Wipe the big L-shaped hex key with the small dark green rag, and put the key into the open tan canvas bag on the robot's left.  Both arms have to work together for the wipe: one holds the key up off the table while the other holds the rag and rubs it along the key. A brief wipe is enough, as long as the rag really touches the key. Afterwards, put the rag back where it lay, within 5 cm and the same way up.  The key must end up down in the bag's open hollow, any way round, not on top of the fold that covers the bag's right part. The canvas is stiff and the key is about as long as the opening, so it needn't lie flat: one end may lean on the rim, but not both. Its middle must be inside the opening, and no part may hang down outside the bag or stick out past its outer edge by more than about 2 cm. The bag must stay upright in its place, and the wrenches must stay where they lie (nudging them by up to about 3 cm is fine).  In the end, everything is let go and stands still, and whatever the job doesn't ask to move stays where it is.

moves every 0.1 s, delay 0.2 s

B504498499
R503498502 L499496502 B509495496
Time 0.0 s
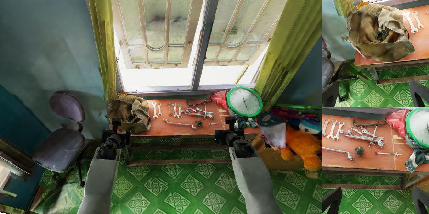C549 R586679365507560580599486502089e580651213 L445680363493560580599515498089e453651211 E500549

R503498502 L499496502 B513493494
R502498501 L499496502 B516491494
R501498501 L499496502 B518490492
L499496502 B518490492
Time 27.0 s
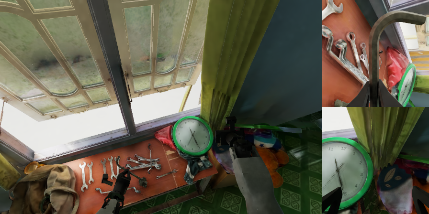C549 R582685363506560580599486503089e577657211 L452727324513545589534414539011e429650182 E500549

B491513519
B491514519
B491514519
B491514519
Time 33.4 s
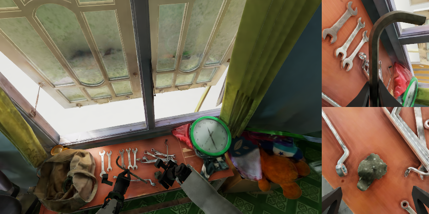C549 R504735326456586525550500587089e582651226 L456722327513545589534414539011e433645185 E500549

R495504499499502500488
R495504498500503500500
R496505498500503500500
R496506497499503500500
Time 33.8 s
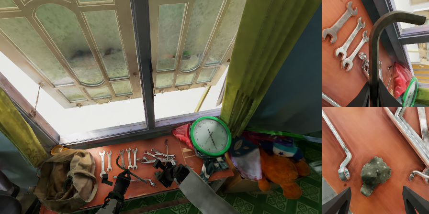C549 R501736327457586526551500586066e580651226 L456722327513545589534414539011e433645185 E500549

R496508496
R495508497499503500500
R497506498
R496506498
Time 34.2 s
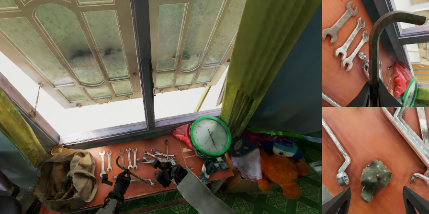C549 R500738327458586527554500584066e577652226 L456722327513545589534414539011e433645185 E500549

R496507498
R498507499
R497505501
R497505503
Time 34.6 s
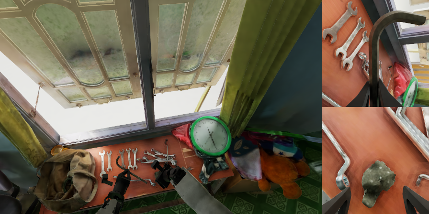C549 R499740326458587527555500584066e575652226 L456722327513545589534414539011e433645185 E500549

R497504503
R497504503
R497505503
R498505503
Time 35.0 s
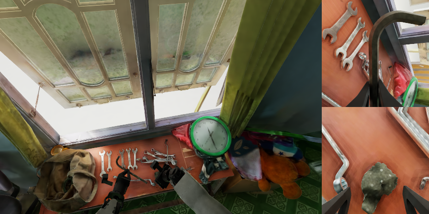C549 R498743327458587527555500583066e573652227 L456722327513545589534414539011e433645185 E500549

R497505503
R497505503
R497504502
R497504503
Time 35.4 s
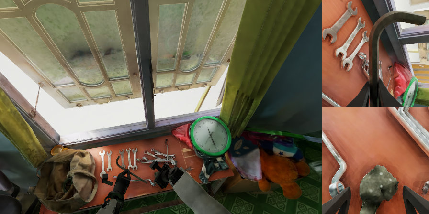C549 R497745327458587527555500583066e571651229 L456722327513545589534414539011e433645185 E500549

R497505503
R497505503
R498504502
R499505501
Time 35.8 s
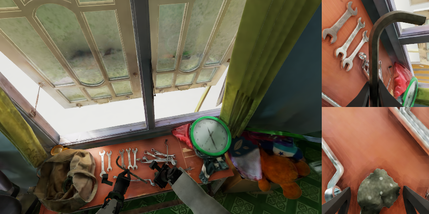C549 R497747328458587527555500583066e570651230 L456722327513545589534414539011e433645185 E500549

R500506501
R500507501
R499506501
R499507501
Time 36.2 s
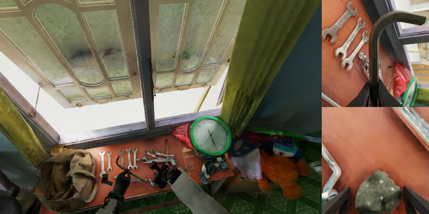C549 R496749329458587527555501583066e568651231 L456722327513545589534414539011e433645185 E500549

R500500500
R500500500500500500500
hold
hold
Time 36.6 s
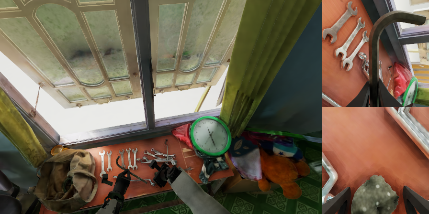C549 R495748330458586528555501583066e568651232 L456722327513545589534414539011e433645185 E500549

R501500499500500500460
R502499499500500500460
R501499500500500500460
R501500499500500500460
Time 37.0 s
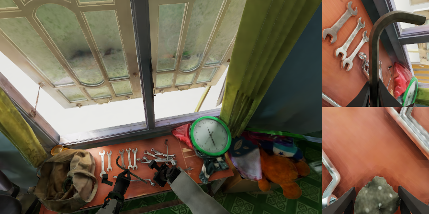C549 R495748330457586528555501583048e568651232 L456722327513545589534414539011e433645185 E500549

R500499500500500500460
R501500499500500500460
hold
hold
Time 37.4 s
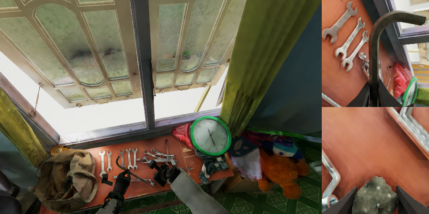C549 R495748330457586528555501583048e569651232 L456722327513545589534414539011e433645185 E500549

R500483501498499502490
R500467502496498504490
R499457504495497506490
R498457504494497506490
R487460501493497508490
R476460500492496510490
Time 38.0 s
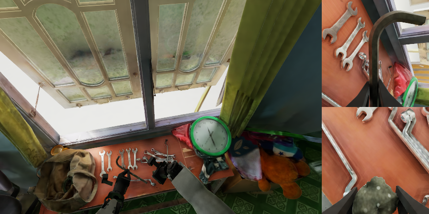C549 R492735328450585518550511586048e572651232 L456722327513545589534414539011e433645185 E500549

R466462497490495511490
R460463496490495511490
R461471497492495510490
R467481495494496509490
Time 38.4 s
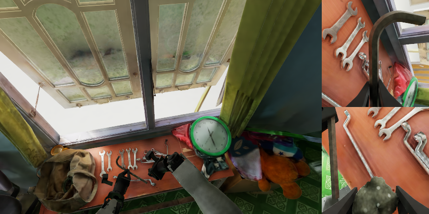C549 R483721327439579504543529586048e572650235 L456722327513545589534414539011e433645185 E500549

R476489495495497506490
R484494496495498504490
R489501496496499503490
R494505498
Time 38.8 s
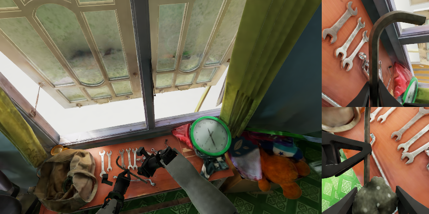C549 R472715324431572495535539585048e568649239 L456722327513545589534414539011e433645185 E500549

R493505496
R494505496499500502490
R494505496
R495506496
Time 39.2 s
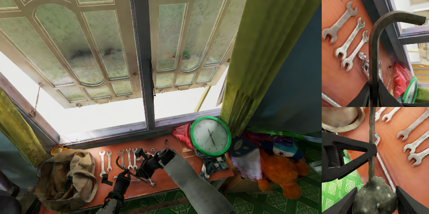C549 R470717323430571494534541585048e566649240 L456722327513545589534414539011e433645185 E500549

R494505496499499501490
R496503497
R498502499
hold
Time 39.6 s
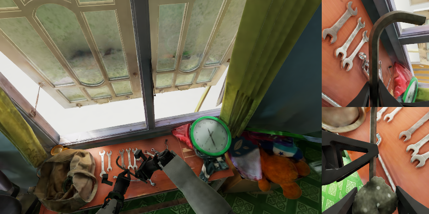C549 R469720322430571493533542585048e565649240 L456722327513545589534414538011e433645185 E500549

R498498501
R498498501
R498498500
R499498501
hold
R499498500
R499499500
hold
hold
R499498501
R499498501
hold
hold
R499498501
R499499500
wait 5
R498505499
R494510497
R499511495
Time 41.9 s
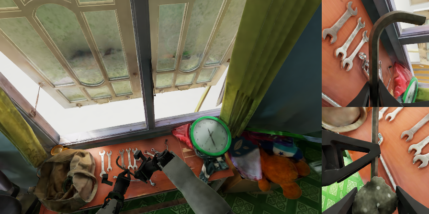C549 R469720322429570492533542584048e564649240 L456722327513545589534414538011e433645185 E500549

R507507493
R517506490 L501498500
R521509486 L501498500
R522513487
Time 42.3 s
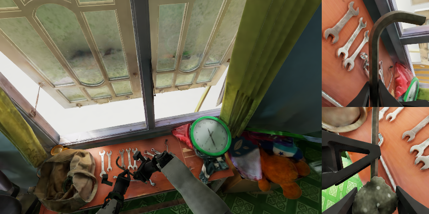C549 R468721321428570493532542585048e564649239 L456722327513545588534414539011e433645185 E500549

R519512488
R508508494
R497505499
R488502504
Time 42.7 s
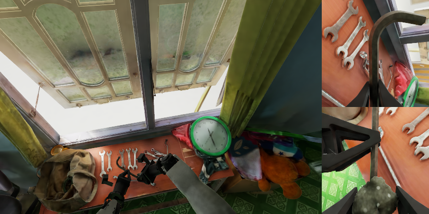C549 R473722319428569493532542585048e567650237 L456722327513545588534414539011e433645185 E500549

R483501506 L500499502
R483500506 L501497502
R486499503 L501498502
R499502498e504499504 L501498502
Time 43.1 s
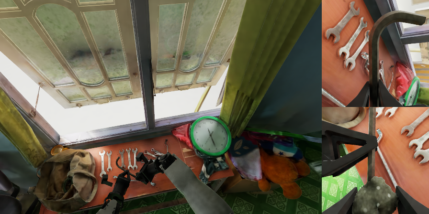C549 R468722321428569493532543584048e565649239 L456723327513545588535415539011e433645185 E500549

R509507493e512501498
R518509489
R527512487
R524513486
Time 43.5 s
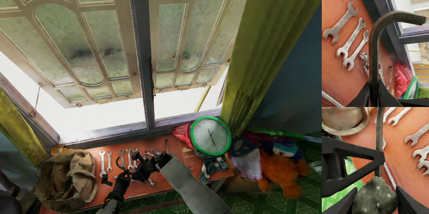C549 R467720321428569493532542585048e565649240 L456722327513545588535414538011e433645185 E500549

R520512487
R507508493
R497506498
R491504501
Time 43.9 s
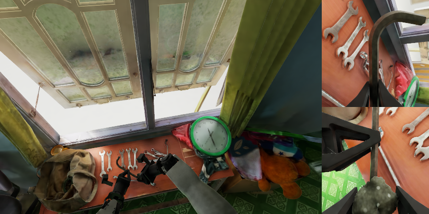C549 R473722319428569493532542585048e569649238 L456722327513545588535415539011e433645185 E500549

R491504502
R491502501 L501498501
R493503499 L502498500
R496504498
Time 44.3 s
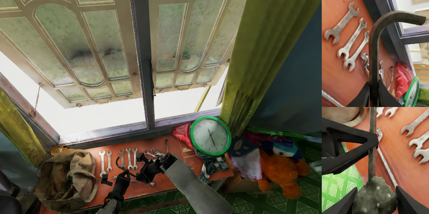C549 R470722321428569493532542585048e567649239 L456722327513545588535415539011e433645185 E500549

R496504498
R495504499
R495504499
R497504498
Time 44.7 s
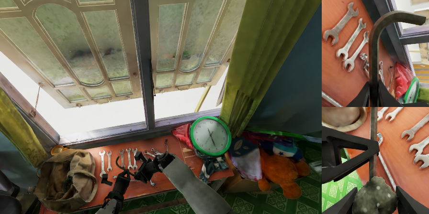C549 R468721322428569493532543584048e565649240 L456722327513545588535415539011e433645185 E500549

R500505496
R501506495
R502506495
R500500500500500500490
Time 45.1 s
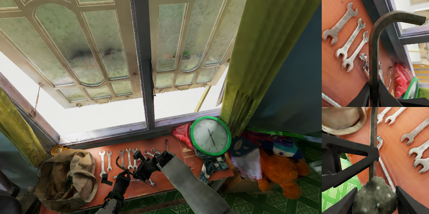C549 R467721322428569493532542585048e564648241 L456722327513545588535415539011e433645185 E500549

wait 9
R503501498 L496500501
R505502497 L494499503
R509503495 L487498507
R512503493 L481497510
R519502490 L470494515
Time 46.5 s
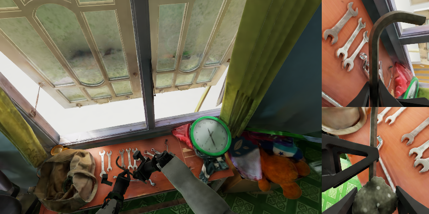C549 R467721322428569494532542585048e565649240 L456722327513545588534414539011e432644186 E500549

R524503490 L463493518
R528508497502502495490 L461486511498502506490
R529513506506504492490 L463480503497505510490
R524512508507504492490 L469480498497506511490
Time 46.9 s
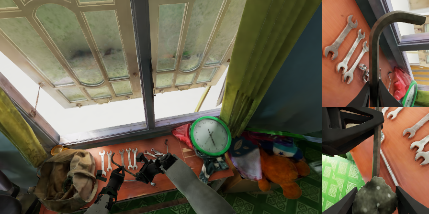C549 R473722319428569495533541585048e569650237 L445719333513546588536415539011e427643188 E500549

R522511507506504492490 L468482495496505512490
R523510510507504491490 L467487491493506513490
R521507511507504493490 L471488491494506511490
R522507512508504493490 L465489492494506512490
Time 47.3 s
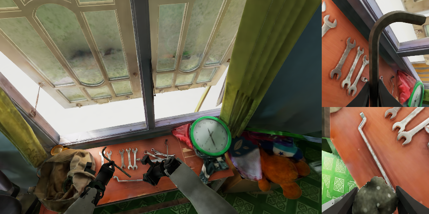C549 R482728322438579506543527586048e573650234 L435708334515550585550422537011e415637188 E500549

R525511512509505491490 L460488493494505514490
R521509509506504493490 L468490494495505512490
R518513509506504494490 L465492494496505513490
R518519512507504493490 L461495492494507514490
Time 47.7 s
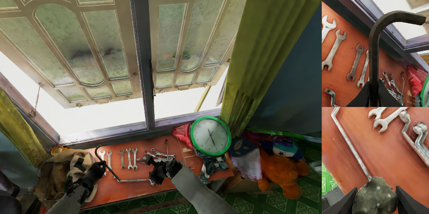C549 R490733326448584518550513586048e574651231 L424702332515557581564432536011e403630188 E500549

R513514510505503494490 L470499492494505511490
R506519505502502497490 L462500494495504513490
R498522507503501498490 L459499495495505515490
R496515506 L471502494495504511490
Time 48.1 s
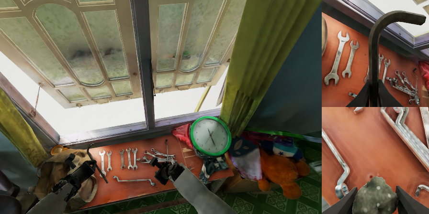C549 R497741329456586525554503584048e574651231 L414699331513562577576443533011e393622189 E500549

R498507506 L464503494495504512490
R498503507 L458505493494506515490
R498501507 L468506493495504511490
R499500506 L462503496496504513490e486485505
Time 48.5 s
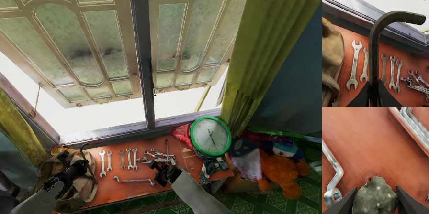C549 R496747329458587527554501584048e570651232 L406699329512568572586456527011e387616191 E500549

R499499506 L458503496496505515490
R500499505 L469505494496504511490
R501499504 L462503495495503512490
R502499504 L458502496495506514490
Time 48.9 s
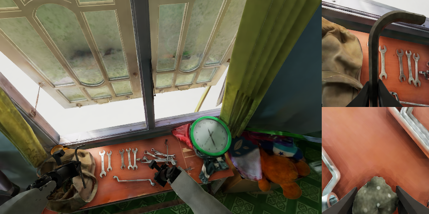C549 R495748329457586527554501584048e569651233 L396700328508572569592469522011e382611193 E500549

R501499504 L467502496496504511490
R501499504500501500520 L461502497496503513490
R502499503500501500520 L457502498496505515490
R501499502500500500518 L468504497497504511490
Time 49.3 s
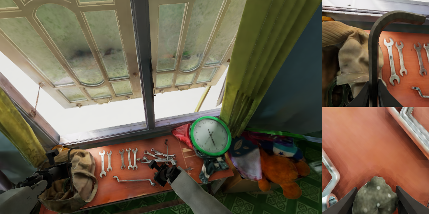C549 R495748330457586527554500584048e569650233 L384700327502576565597484516011e376605197 E500549

R505486501 L461504497496503513490
R509475499 L457505498496505515490
R507477500 L466504499497504512490
R513481498501501500500 L461505499497503512490
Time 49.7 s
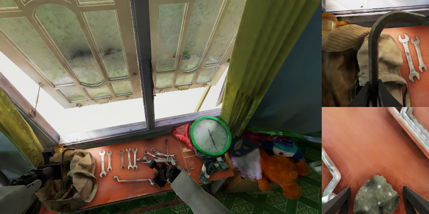C549 R495744329457586527554501584065e571651232 L375702325498579561600499506011e374601200 E500549

R515477496 L458508499496505515490
R511480497 L465506499497504512490
R515478503502503501500 L463503500498502512490
R519476506502505501500 L464503501498504512490
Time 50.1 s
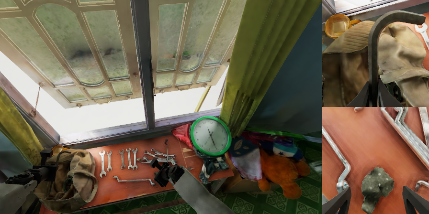C549 R498737327457586528554500584065e577651227 L364706324491582557599513497011e372599204 E500549

R518474506502504501500 L464504501498504512490
R516481505501503501500 L473501500499501508490
R513484505501503501500 L483498501500499504490
R511486505502503501500 L489497501501499503490
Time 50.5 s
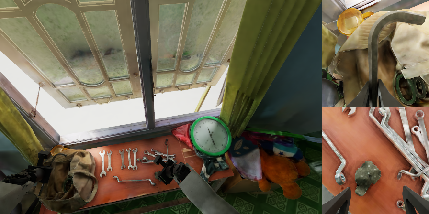C549 R504729329459585532559498581065e581652224 L356708323486583555597523491011e372599206 E500549

R509488504502503500500 L490498500501499503490
R507491503 L489499498500498503490
R506491503 L489499498500498503490
R507490504501502501500 L489499498500498503490
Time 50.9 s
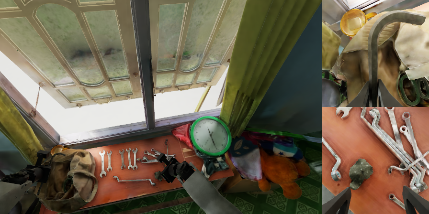C549 R507726330460585535561497579065e583652222 L356708324486582555597523491011e372599206 E500549

R508490505 L489499498500499503490
R507491504 L489499498500499503490
R505494502 L489499498500498503490
R503495502e498500497 L489499498501498503490
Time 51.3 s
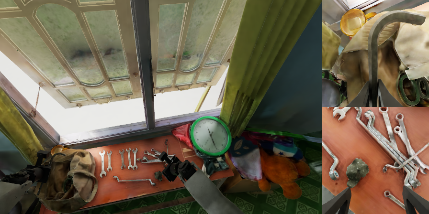C549 R509723332461585536563496578065e584652221 L356708324486582555597523491011e372599206 E500549

R501496502e497500497 L489499498500498503490
R501497502 L489499498500498503490
R498496502 L488499498500498503490
R497496502 L488499498501499503490
